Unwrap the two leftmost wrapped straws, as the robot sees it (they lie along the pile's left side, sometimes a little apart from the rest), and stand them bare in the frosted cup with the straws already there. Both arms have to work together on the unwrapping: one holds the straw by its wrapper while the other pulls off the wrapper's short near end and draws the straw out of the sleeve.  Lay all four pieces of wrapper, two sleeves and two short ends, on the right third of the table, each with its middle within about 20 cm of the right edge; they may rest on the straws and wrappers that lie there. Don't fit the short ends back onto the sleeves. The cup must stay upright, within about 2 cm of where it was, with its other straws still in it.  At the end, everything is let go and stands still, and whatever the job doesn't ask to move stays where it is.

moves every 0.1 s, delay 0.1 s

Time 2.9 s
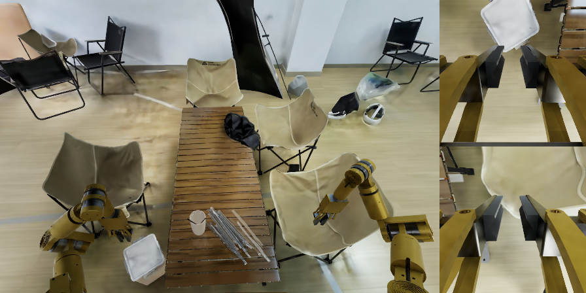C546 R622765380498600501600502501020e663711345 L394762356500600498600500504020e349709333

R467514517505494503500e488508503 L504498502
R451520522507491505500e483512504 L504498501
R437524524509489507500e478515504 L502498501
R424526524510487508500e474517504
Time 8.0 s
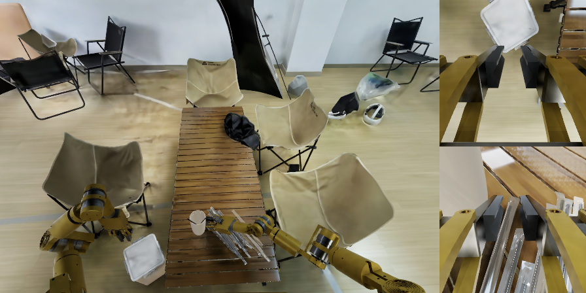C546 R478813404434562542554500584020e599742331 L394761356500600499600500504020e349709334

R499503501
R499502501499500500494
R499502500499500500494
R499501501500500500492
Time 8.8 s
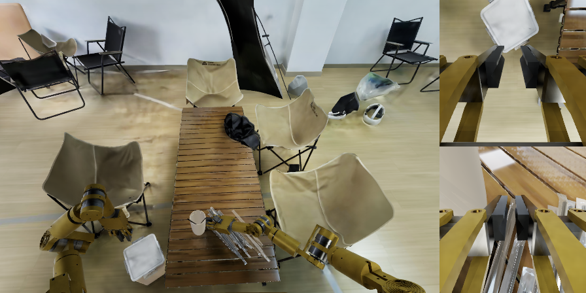C546 R477813405434562542554501584008e598741330 L394761356500600499600500504020e349709334

R500500500500500500495
R500500500500500500495
R500500500500500500495
R502498500500500500504
R502496499
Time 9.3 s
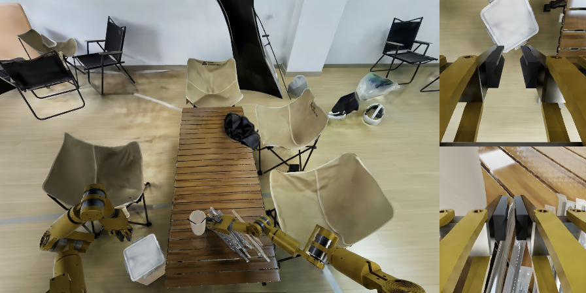C546 R477813405433562542554501584008e599741331 L394761356500600499600500504020e349709334

R504492498
R506490498
R506489498
R506489498
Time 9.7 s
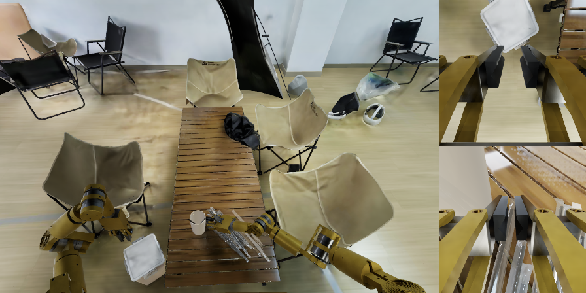C546 R478808404433562542554501584008e601742331 L394761356500600499600500504020e349709334

R504493499
R502498500
hold
hold
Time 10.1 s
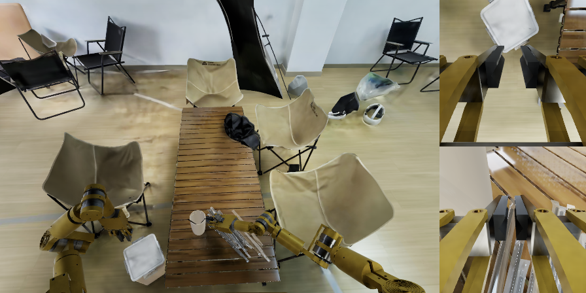C546 R479806403433562542554501584008e603743331 L394761356500600499600500504020e349709334

hold
R503501498500501500500
R505500495500502499500
R508501491500502499500
R509500490500502500500
R511501489500503500500
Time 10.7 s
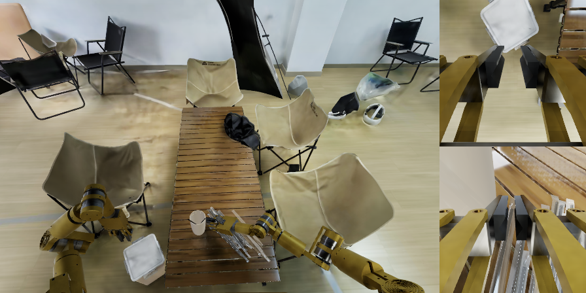C546 R482807400435562544556501583007e605745329 L394761356500600499600500504020e349709334

R510501489500503500500
R507501491
R506501491500502500500
R507500490500503500500
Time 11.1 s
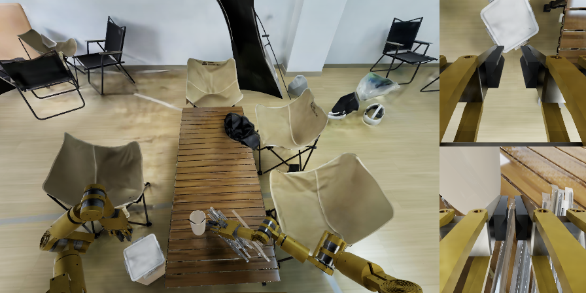C546 R485807396437562546559501580007e608749326 L394761356500600499600500504020e349709334

R505501490
R505502490500502500500
R506502488500503500500
R504502488
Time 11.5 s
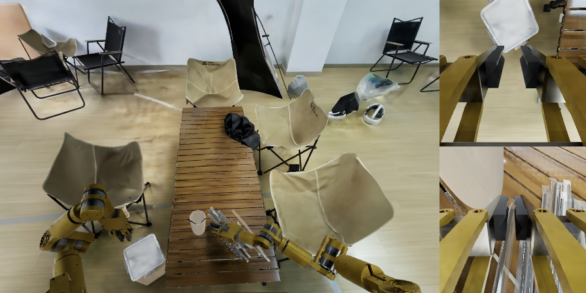C546 R488807392439562549562500578007e610752322 L394761356500600499600500504020e349709334

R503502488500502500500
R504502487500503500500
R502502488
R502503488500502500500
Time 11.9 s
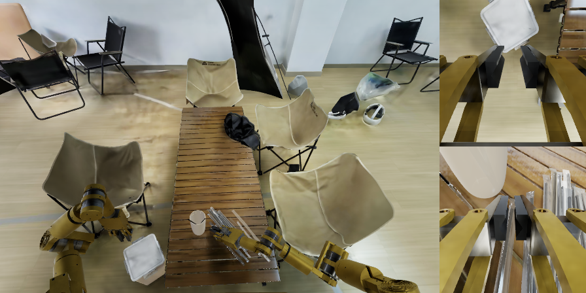C546 R490808388440562551565500576003e611755317 L394761356500600499600500504020e349709334

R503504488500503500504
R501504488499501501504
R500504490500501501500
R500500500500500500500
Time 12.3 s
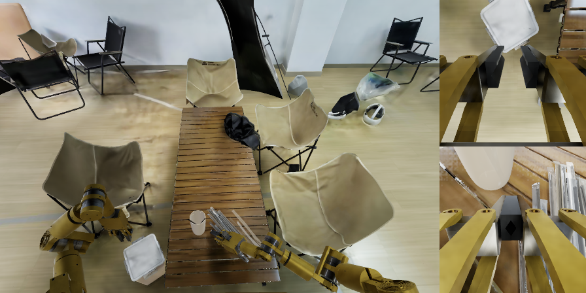C546 R491810385442562553567500574000e611757314 L394761356500600499600500504020e349709334

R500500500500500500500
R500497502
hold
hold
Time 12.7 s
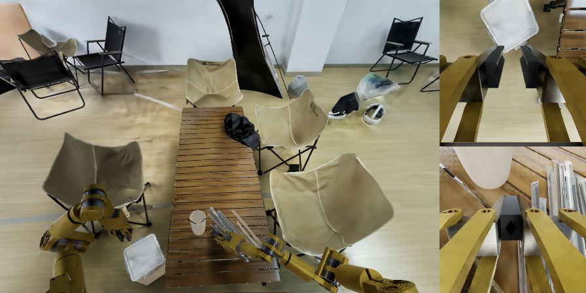C546 R491809385442562553567500574000e611758313 L394761356500600499600500504020e349709334

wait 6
R502496499500500500536
R503491497500500500536
R504488496500500500528
R505488496500500500509
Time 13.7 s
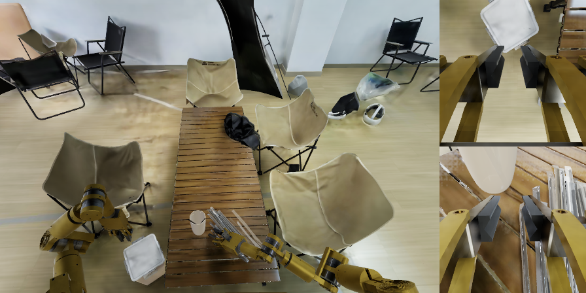C546 R491805383441562553567500574034e611758313 L394761356500600499600500504020e349709334

R504491498
R504491498
R504488497
R503490498
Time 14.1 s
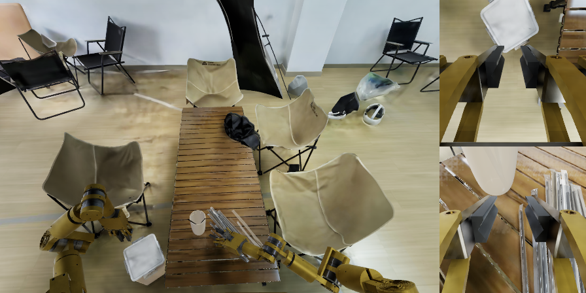C546 R493801381441562552567500574035e613758313 L394761356500600499600500504020e349709334

R503491498
R504490497
R503493499
R501498500
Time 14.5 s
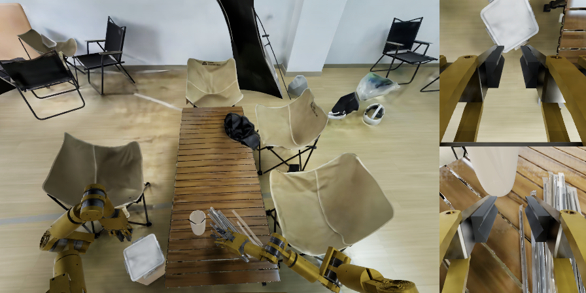C546 R494798380441562552567500574035e613758314 L394761356500600499600500504020e349709334

hold
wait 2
R498499499500499499500e500498503
R491498493501494498500e499494511
R484496486501489496500e499487521
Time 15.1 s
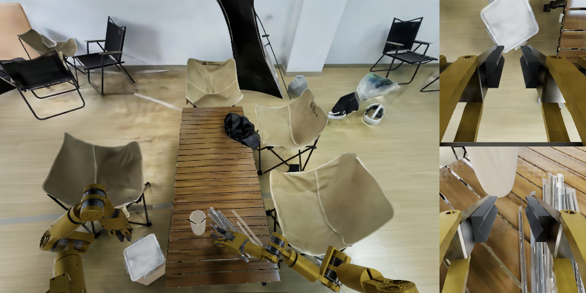C546 R492798378440563550564500577035e613756317 L394761356500600499600500504020e349709334

R482495483502485493500e497480530
R483494482503481491500e497473537
R489496482504479489500e498466542
R499497487505479487500e499459544
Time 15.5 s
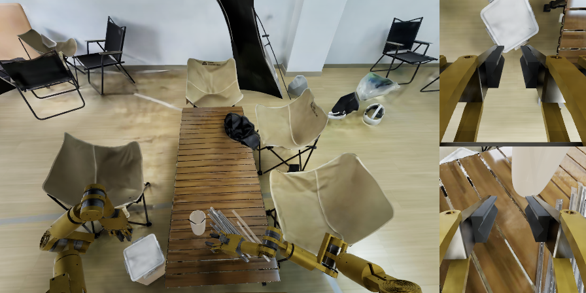C546 R486797368437569535541491591035e612746329 L394761356500600499600500504020e349709334

R508497492505480485500e499453543
R517496500504481484500e499450540
R524494507504483485500e501448535
R529493513504487486500e504450530
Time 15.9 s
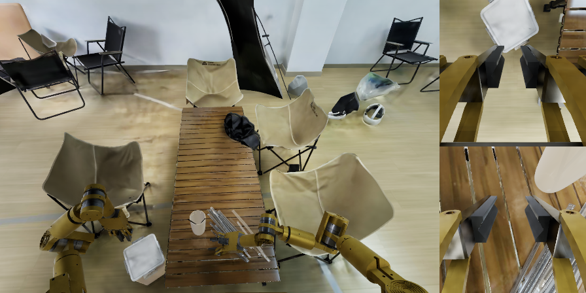C546 R492798364445581521510482598035e612728345 L394761356500600499600500504020e349709334

R530491517504490488500e504453524
R527489518504493490500e504459518
R522490516503495492500e503469512
R512493510502497496500e501481507
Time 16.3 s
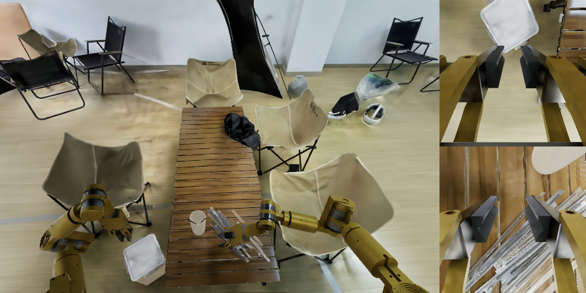C546 R503795370456588518494477597035e613713353 L394761356500600499600500504020e349709334

R505496506e501492503
R502499502
hold
hold
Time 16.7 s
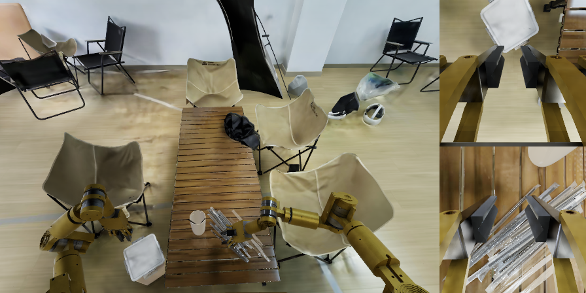C546 R505794371457589519494477597035e614707354 L394761356500600499600500504020e349709334

hold
R513502507499501497500e502494502
R547504521495505489500e510481506
R584500536492510482500e519466510
R603485540489514481500e527456510
R601471533487515484500e530453507
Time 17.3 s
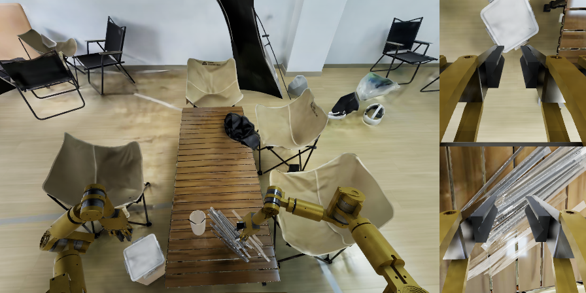C546 R534794381479597510501490599035e620698357 L394761356500600499600500504020e349709334

R581464523489513490500e527459504
R549471514493509495500e519473501
R520486507498504498500e507488500
R503496503
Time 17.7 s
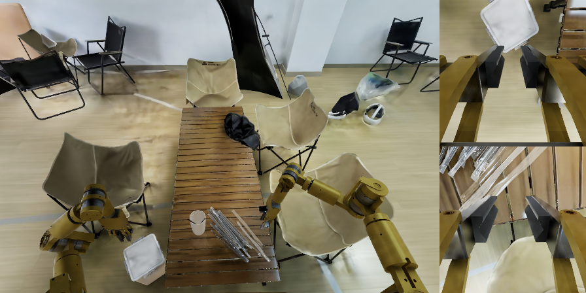C546 R557783387490600501514500599035e628686358 L394761356500600499600500504020e349709334

R500500500
hold
hold
L505501501499500500500e504500503
L520503504498501499500e514500511
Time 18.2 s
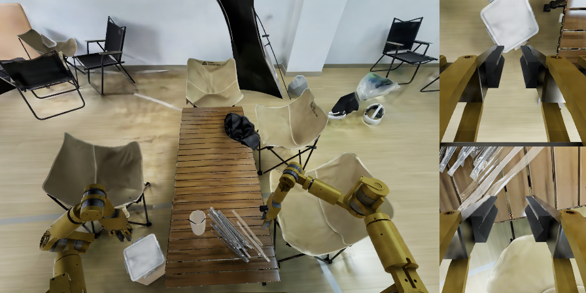C546 R557784387490600501514500599035e628686358 L395761356500600499600500504020e352709335

L539505509496502498500e528500520
L557507512495503498500e542499528
L571508512494504499500e556497532
L581508510495505500500e568494532
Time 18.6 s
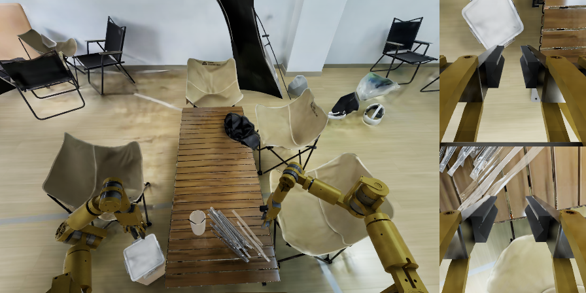C546 R557784387490600501514500599035e628686358 L416764361503600491600497501020e367708344

L588508508497505502500e578490529
L591509505499505504500e585485523
L589508502501504506500e589481514
L584507499504504508500e589478504
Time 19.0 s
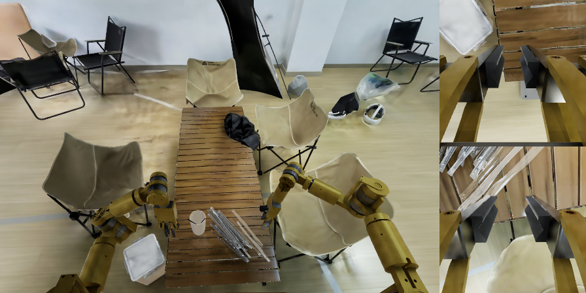C546 R557784387490600501514500599035e628686358 L451769365497599489600502497020e398703353

L578505498507504508500e586477495
L569503498510504507500e578478487
L559501498511503506500e567481482
L548499498510503505500e555484481
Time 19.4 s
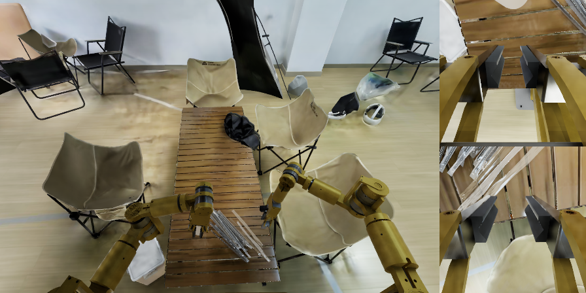C546 R557784387490600501514500599035e628686358 L479771365487599502599513494020e427695351

L535498498508502503500e540488483
L521497499505501502500e523493489
L508498499e510497495
L502500500
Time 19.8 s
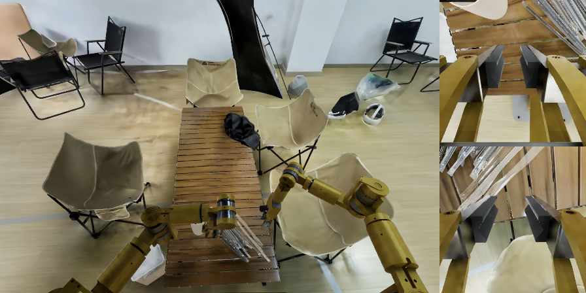C546 R557784387490600501514500599035e628686358 L489770365483598509598517494020e440692346

hold
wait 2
L505508502500494498500e500504499
L515529510500480494500e502515497
L521554522499465490500e503527494
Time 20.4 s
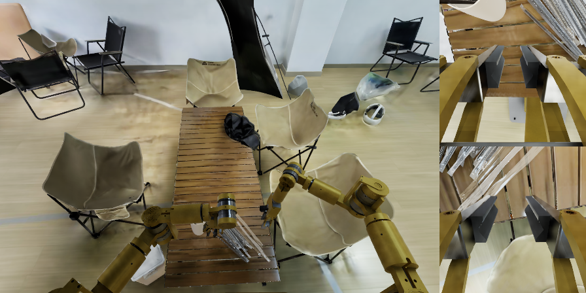C546 R557784387490600501514500599035e628686358 L492774368487599508599512507020e441695345

L517572531500455489500e503535491
L506576537501453491500e504536489
L496567534502461494500e504531489
L492544522502475497500e503521492
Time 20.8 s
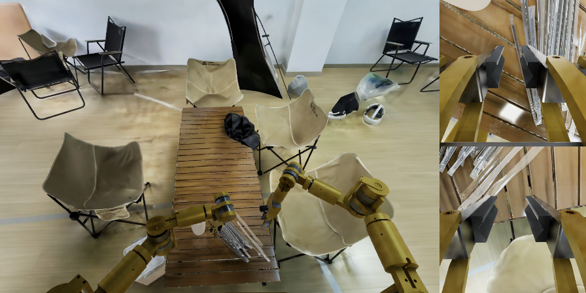C546 R557784387490600501514500599035e628686358 L497803383497600506575498566020e442705342

L495519507501491500500e501509496
L499505500
hold
hold
